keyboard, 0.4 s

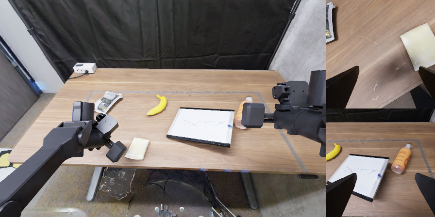R 293 336 301, 2 61 79, 100 1 -3, 86. L -208 515 322, 12 84 53, 79 25 -57, 86. Camera 629, -1 73 68, 100 1 0

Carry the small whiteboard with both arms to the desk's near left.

R> a7 f16 w7 i1 q6 l8 L> x1
